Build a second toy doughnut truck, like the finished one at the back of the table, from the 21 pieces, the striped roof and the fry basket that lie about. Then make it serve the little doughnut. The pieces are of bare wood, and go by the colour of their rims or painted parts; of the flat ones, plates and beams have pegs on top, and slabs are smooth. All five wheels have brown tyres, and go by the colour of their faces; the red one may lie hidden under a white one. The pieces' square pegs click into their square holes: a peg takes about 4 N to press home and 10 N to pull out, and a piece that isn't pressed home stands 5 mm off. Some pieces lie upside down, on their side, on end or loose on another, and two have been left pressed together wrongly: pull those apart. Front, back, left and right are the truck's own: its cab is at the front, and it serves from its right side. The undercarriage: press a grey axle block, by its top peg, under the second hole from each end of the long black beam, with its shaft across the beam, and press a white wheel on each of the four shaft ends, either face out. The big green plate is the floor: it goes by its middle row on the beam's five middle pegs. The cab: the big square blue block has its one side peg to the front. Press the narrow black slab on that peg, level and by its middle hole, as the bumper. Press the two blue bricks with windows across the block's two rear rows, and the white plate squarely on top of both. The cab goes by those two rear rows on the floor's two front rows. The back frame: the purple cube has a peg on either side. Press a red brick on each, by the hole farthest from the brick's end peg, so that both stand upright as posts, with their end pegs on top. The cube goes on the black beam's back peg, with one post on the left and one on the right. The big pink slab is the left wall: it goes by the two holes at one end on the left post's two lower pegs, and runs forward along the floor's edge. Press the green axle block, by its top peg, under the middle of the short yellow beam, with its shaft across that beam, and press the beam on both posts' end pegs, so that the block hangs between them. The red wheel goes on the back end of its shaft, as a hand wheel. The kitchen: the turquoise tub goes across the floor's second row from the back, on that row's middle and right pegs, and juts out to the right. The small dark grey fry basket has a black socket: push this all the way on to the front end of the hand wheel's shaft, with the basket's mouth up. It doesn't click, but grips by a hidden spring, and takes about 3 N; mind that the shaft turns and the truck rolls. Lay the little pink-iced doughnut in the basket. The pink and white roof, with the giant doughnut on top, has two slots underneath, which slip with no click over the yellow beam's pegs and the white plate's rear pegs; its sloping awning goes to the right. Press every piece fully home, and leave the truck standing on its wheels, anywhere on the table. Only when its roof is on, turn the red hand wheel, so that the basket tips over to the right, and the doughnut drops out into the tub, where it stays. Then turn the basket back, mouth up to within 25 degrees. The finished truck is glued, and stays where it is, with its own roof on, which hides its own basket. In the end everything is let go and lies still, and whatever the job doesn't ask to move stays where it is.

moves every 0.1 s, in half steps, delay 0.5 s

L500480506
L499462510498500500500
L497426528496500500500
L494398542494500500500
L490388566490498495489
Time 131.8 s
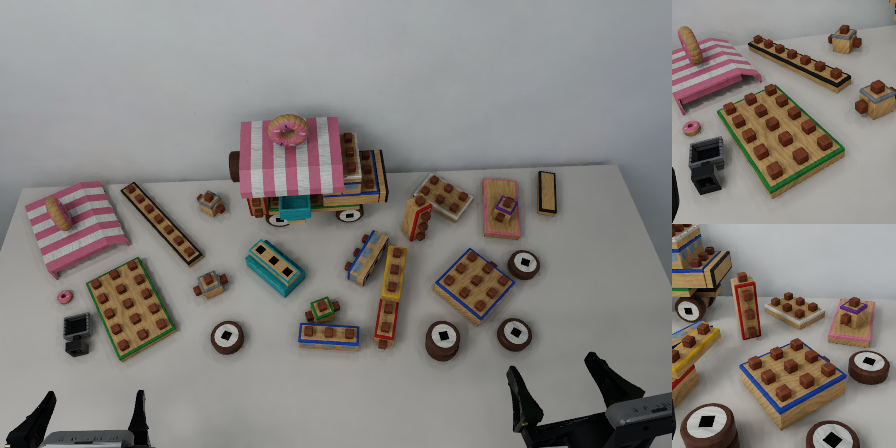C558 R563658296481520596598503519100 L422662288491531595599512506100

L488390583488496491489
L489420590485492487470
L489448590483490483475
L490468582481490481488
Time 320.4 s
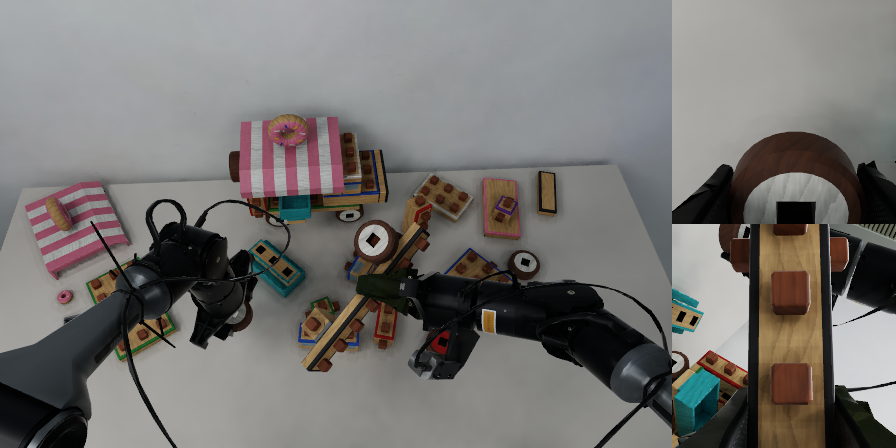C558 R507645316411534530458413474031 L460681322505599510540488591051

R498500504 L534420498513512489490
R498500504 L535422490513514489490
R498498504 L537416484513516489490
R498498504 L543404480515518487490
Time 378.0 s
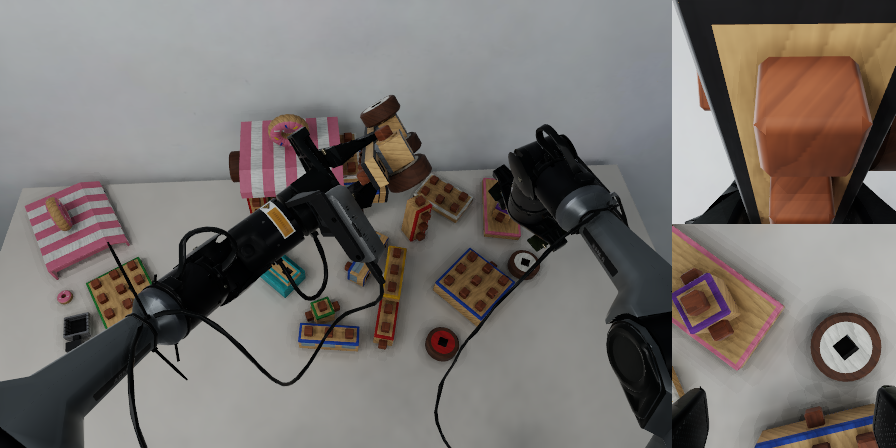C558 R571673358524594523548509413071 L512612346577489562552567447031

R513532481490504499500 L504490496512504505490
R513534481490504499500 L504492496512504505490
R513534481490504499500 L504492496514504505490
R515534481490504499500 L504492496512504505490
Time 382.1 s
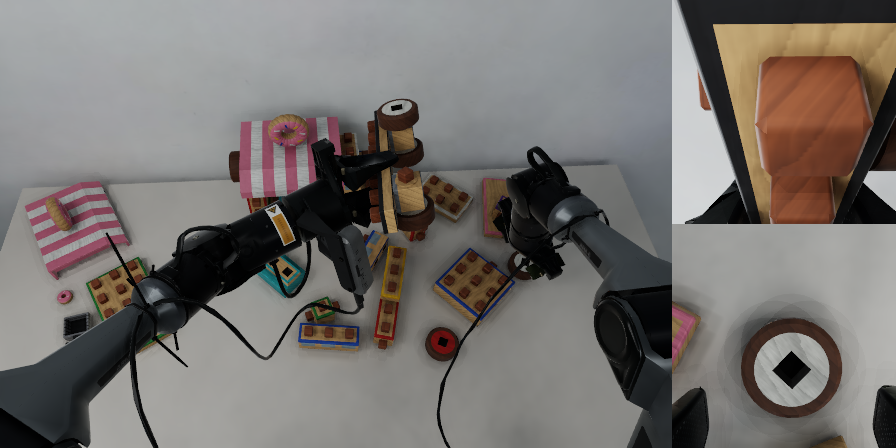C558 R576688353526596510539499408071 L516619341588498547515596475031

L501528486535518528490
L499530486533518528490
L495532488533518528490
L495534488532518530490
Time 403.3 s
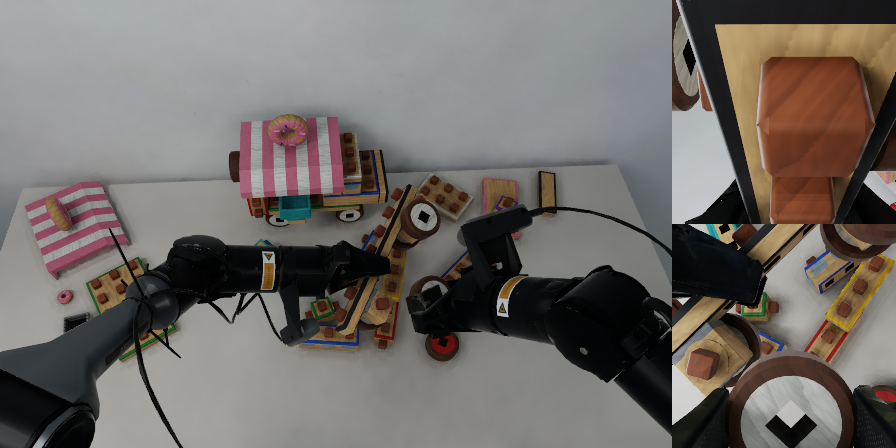C558 R528637311461578549588516545051 L513647322595528513469592523031

R534474510518498493490 L496510498
R524480507514498495490 L496510498
R496488506508492496490 L496508498
R470496502504486498490 L496508498
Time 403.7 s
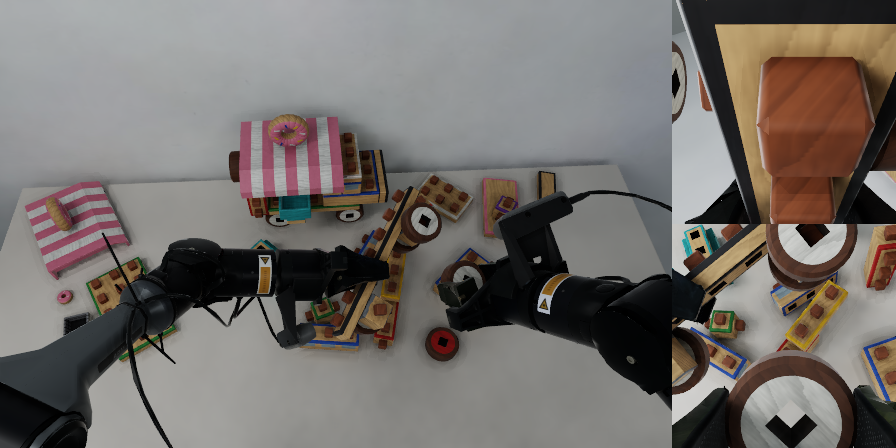C558 R536633313463574556588507547051 L513646321595528512470592524031

R440504495500478498490 L496510498
R418508492496470498490 L496510498
R424504494496474498490 L496508498
R422504492498474498490 L496510498
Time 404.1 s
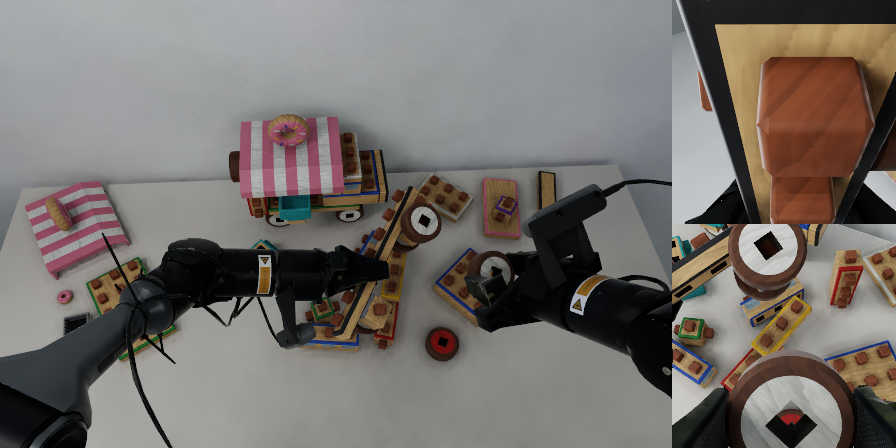C558 R540630313465571561587500549051 L513646321595528512470592524031

R421506486496472498490 L496508498
R421506482496472498490 L496508498
R431506484498476498490 L496508498
R441506485498480498490 L496510498
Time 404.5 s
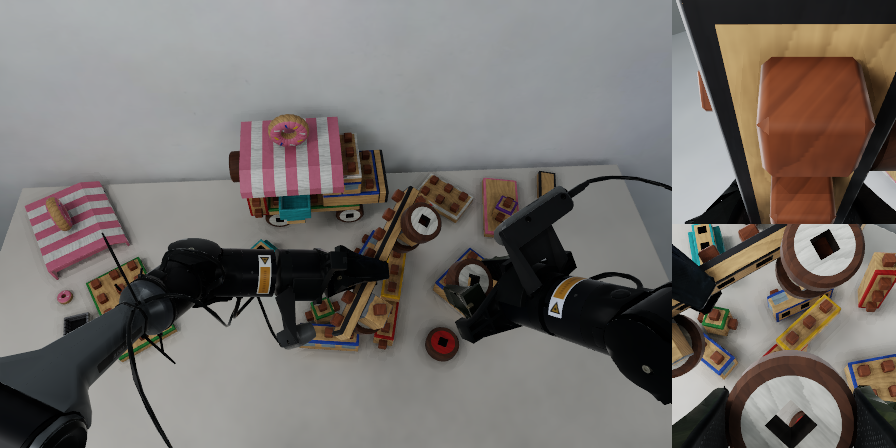C558 R531632311459574554580500560051 L513646321595528512470592524031

R451506487498482500490 L496508498
R456504490500486500490 L496508498
R466502494500490500490 L496506500
R472502501502494502490 L496506500
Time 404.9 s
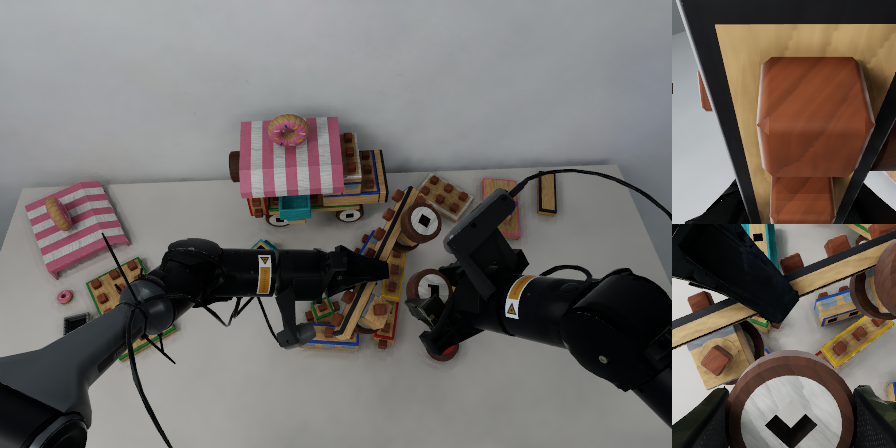C558 R519634307453576545569500572051 L513646321595528512470592524031

R478504505 L496506500
R478508507502498502490 L496506498
R480510507 L496506498
R482516507 L498506500
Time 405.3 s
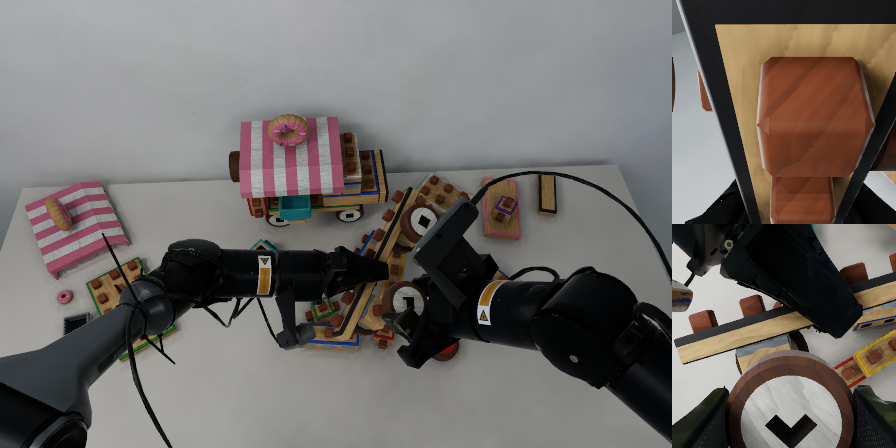C558 R514636304451578540564501577051 L513646321595528512470592524031

R484516507 L498504500
R486512507
R488506507 L498504500
R488502505 L498504500
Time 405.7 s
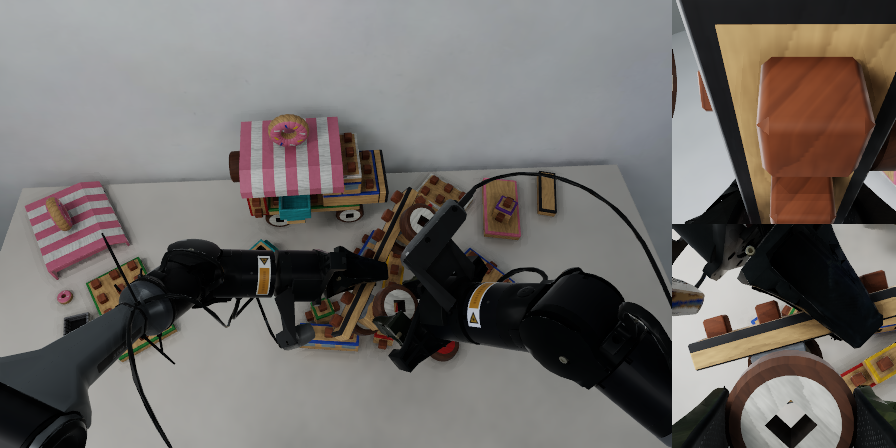C558 R513637305451578539563501578051 L513647321595528512470592523031

R490502505
R490502505
R490502505
R490502505
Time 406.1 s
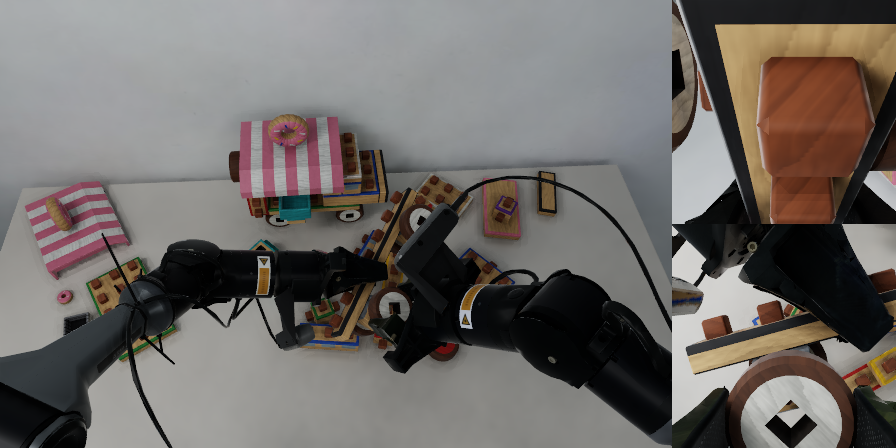C558 R512639305451578539562501578051 L512647321595528513470592523031

R490502505
R492502506
R492502506
R494502506
R494502504
R494502504
R494502504
R494500504
R494500504
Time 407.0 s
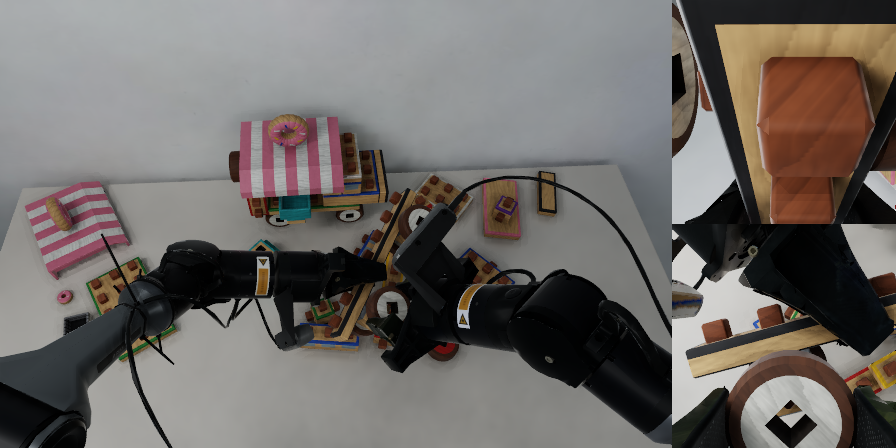C558 R511639305450577539562501578051 L512647321595528513469592523031

R496500504
R496500504
R496498504
R498498502
R498498502
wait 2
R498498502
hold
R496502502
R496504504
R496504504
R496506502
R498506502
R500504500
